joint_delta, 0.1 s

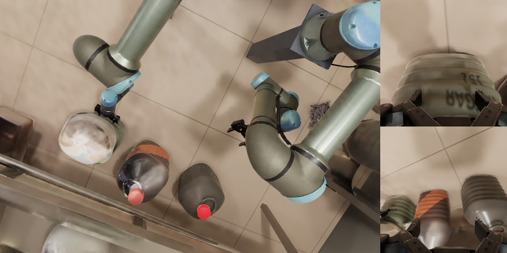R joints 256 -6 127 -255 -99 9, -479 -282 458, -62 30 -72, -43 -90 0, 87. L joints 253 25 50 -201 -85 -7, -736 359 151, -58 7 -81, -12 -99 0, 87. Camera -314 85 1531, -18 -14 -97, 43 -90 5

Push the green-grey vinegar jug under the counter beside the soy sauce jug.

R500500500500500500501 L500494490500500500500
